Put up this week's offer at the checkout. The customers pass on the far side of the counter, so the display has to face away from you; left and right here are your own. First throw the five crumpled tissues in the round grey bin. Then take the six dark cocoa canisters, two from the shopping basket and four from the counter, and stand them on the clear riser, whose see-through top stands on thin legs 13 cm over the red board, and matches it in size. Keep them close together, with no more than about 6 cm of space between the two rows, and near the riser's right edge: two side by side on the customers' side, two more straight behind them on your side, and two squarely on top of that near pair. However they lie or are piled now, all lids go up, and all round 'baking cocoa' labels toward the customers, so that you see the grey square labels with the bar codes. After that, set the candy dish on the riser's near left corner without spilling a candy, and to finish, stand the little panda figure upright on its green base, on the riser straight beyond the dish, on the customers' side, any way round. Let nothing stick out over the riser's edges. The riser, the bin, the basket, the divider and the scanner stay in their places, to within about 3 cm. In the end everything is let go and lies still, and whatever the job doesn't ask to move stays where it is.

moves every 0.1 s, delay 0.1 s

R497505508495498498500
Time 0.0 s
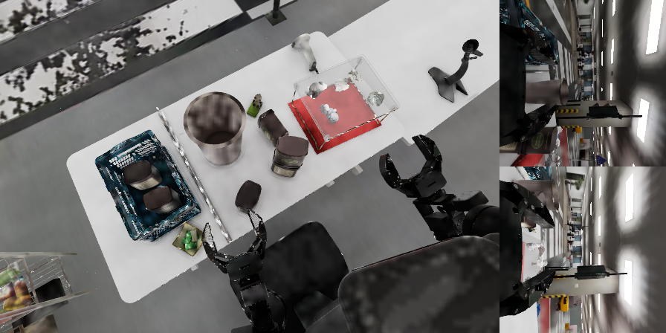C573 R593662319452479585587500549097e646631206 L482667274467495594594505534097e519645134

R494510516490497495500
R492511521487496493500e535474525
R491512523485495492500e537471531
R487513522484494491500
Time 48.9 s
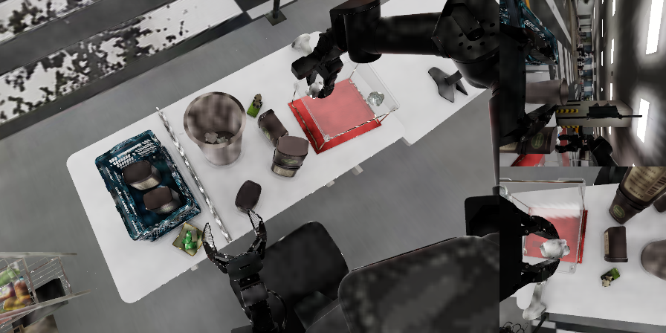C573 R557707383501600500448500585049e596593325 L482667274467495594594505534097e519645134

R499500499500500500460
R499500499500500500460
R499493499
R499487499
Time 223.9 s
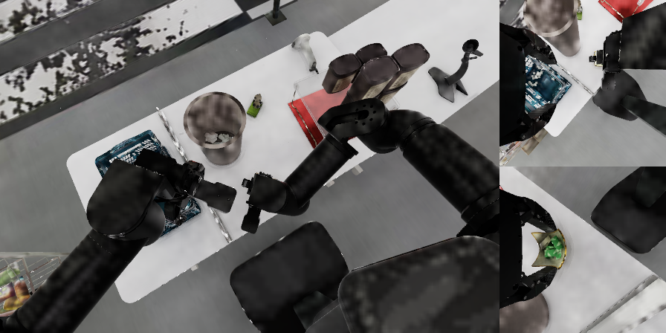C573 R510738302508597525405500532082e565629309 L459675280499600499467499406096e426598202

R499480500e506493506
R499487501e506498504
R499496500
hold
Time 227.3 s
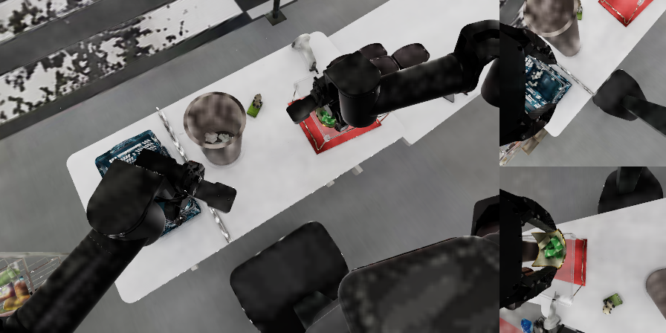C573 R564695351524596512456500590082e616602321 L459675280499600499467499406096e426598202

R507503504
R504505502
R502507501
R501508500
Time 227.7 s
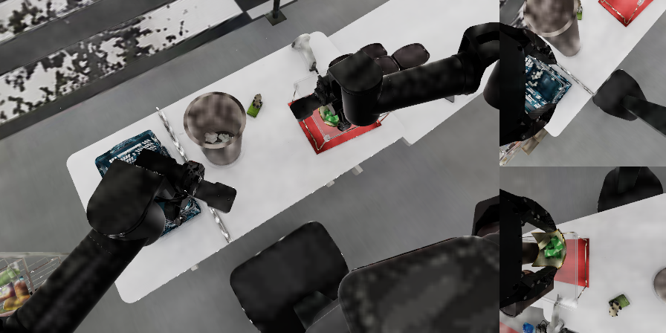C573 R566696352524596512458500591082e617603321 L459675280499600499467499406096e426598202

R500508501
R500508501
R500508500
R500505500
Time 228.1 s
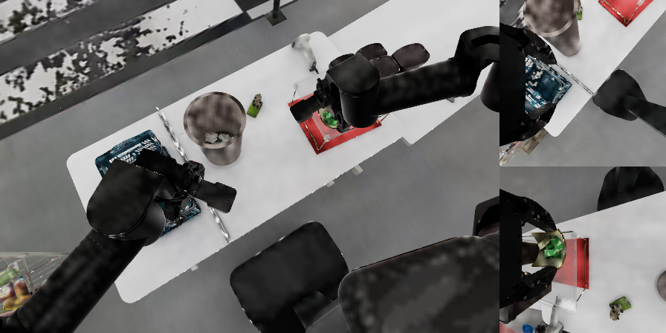C573 R567699352524596512458500591082e617604321 L459675280499600499467499406096e426598202

hold
hold
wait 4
R499506500
R499510500
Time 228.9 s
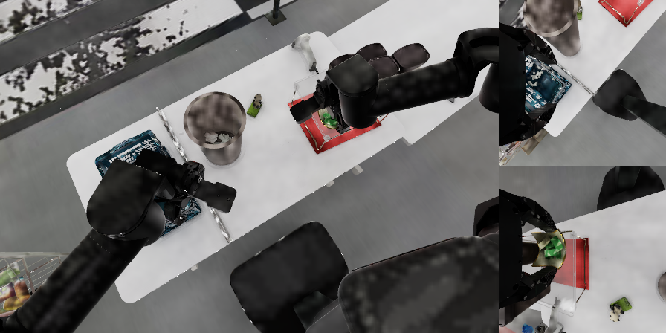C573 R566701352524596512458500591082e617605321 L459675280499600499467499406096e426598202

R500511499
R501506500
R502504500
R503504502
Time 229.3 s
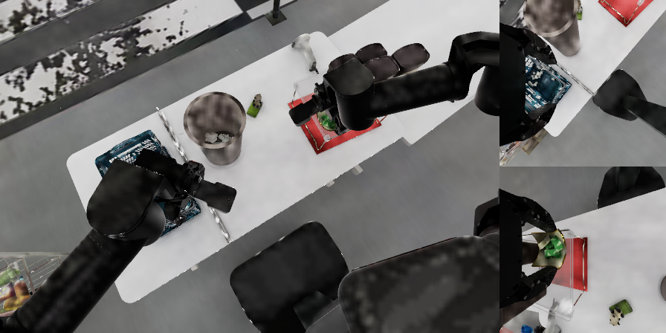C573 R566704352524596512458500591082e616607321 L459675280499600499467499406096e426598202

R505506502
R505505502
R503504501
R502504501
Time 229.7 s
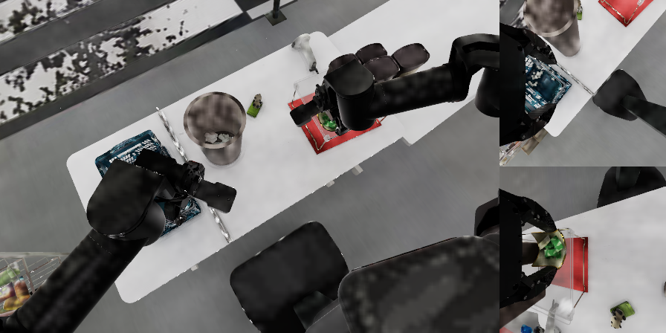C573 R568706353524596512458500591082e617608320 L459675280499600499467499406096e426598202

R502503500501500500516
R501501500500500500516
R500500499500500500513
R501499500500500500506
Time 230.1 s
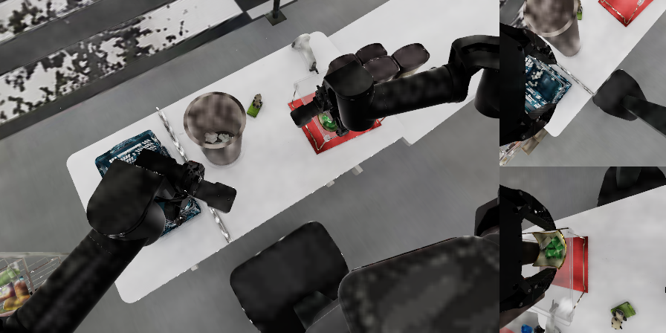C573 R568707353524596512458499591093e617608320 L459675280499600499467499406096e426598202

hold
hold
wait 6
R498492499
R496483498
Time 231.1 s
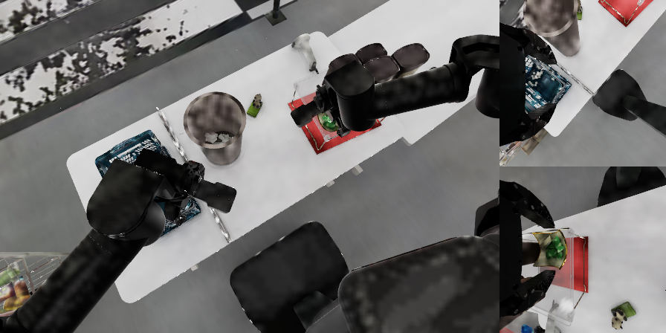C573 R568706352524596512458500591097e617608320 L459675280499600499467499406096e426598202

R484474500500503504500
R475470501499505508500
R467481506498507513500
R465494510498510516500
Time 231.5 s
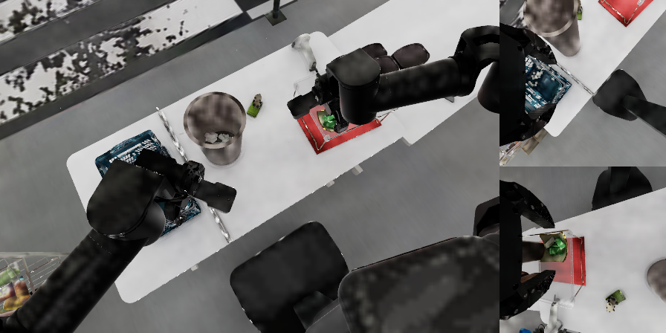C573 R561697352517598509462498593097e617606321 L459675280499600499467499406096e426598202

R468505511498511516500
R468509511498511516500
R467512511498511516500
R467512511499512516500
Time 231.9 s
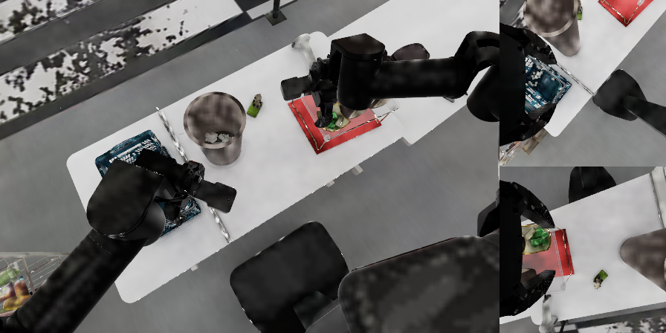C573 R545699358492599506479492598097e616612319 L459675280499600499467499406096e426598202

R481509506499507509500
R481509505500507508500e494511498
R472512509502510510500
R477511506501508508500
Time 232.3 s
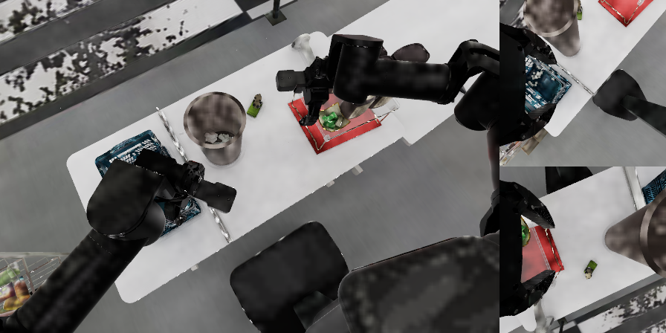C573 R536702361480597509491489599097e615618318 L459675280499600499467499406096e426598202

R477512503501508507481
R472513506503511508481
R473513502501509507484
R474515502501510507493
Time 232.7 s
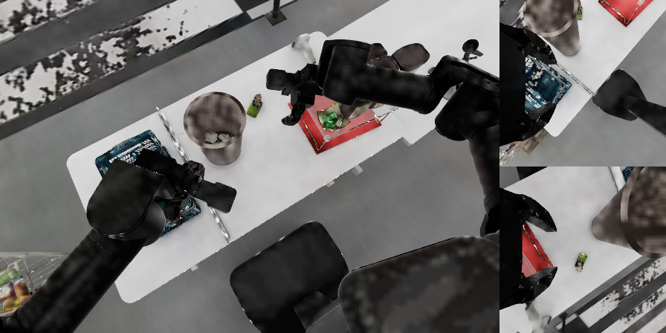C573 R524706363470594516506485599079e609627316 L459675280499600499467499406096e426598202

R471516505503512508500
R476515500502509506500
R481515503501511507500e489518490
R480516508502515510500e489521487
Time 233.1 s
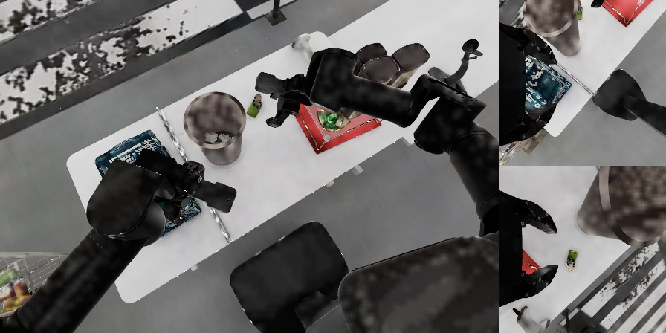C573 R513711366463589527523481595078e603636311 L459675280499600499467499406096e426598202

R487516511501516511500
R495515511499515512500
R505513517497515512500
R510514518496515512500
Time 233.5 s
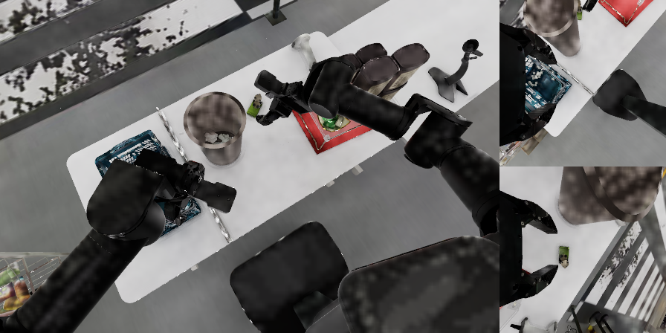C573 R509715372455581536546486588078e602644306 L459675280499600499467499406096e426598202

R512515520497513511500
R510516517497510510500
R508515514497508508500
R506511508497506504500
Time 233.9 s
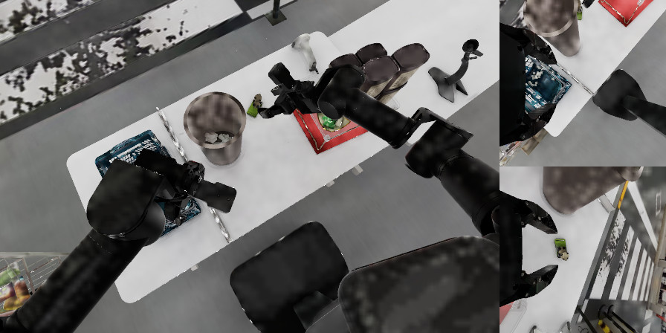C573 R512719381449575542560496580078e604648302 L459675280499600499467499406096e426598202

R501511505498503502500
R497510505
R497510504
R497507504499501501500
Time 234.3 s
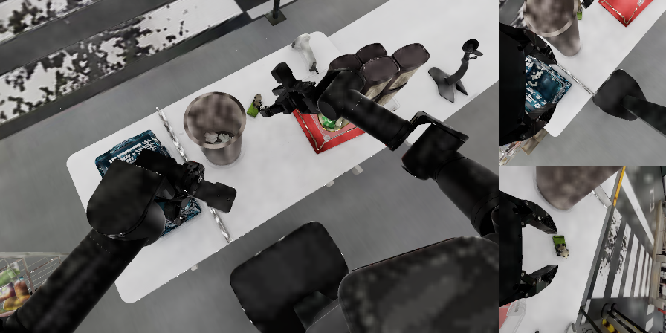C573 R512723383448575542562499579078e602648302 L459675280499600499467499406096e426598202

R497507503
R498507503
R498507503
R498506503500501500500
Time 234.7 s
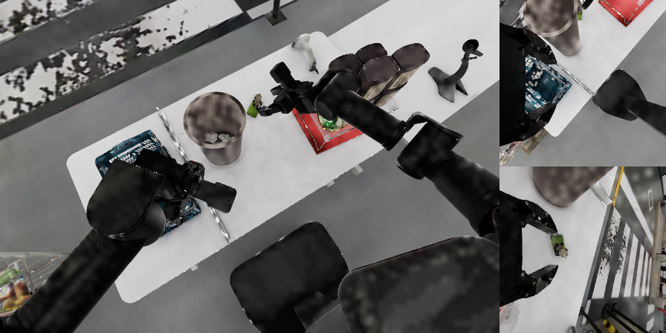C573 R511725385448574542562500578078e599648302 L459675280499600499467499406096e426598202

R499504501
R500502500
hold
hold
